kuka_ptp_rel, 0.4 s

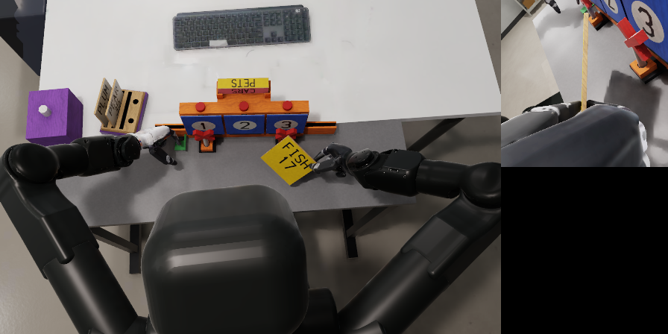R joints -83 -67 106 -23 107 25 -35, 386 -173 120, -1 82 -58, 78 -36 -52, 4, tips -21 99 164, -22 129 171, -27 102 120, -46 104 116, -64 103 111. L joints -94 44 -131 -1 -62 9 14, 445 175 67, -27 -46 -84, 96 -7 -27, 55, tips -6 81 167, -6 152 177, 7 100 122, 26 105 118, 44 108 116. Camera 55 -34 1146, 31 1 -95, -2 -100 -2

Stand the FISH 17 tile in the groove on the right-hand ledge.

R: PTP_REL {A1 -11.38, A2 -1.45, A3 13.09, A4 4.71, A5 -17.07, A6 0.08, A7 11.51}
R: GRIP(0.0)
L: GRIP(60.0)
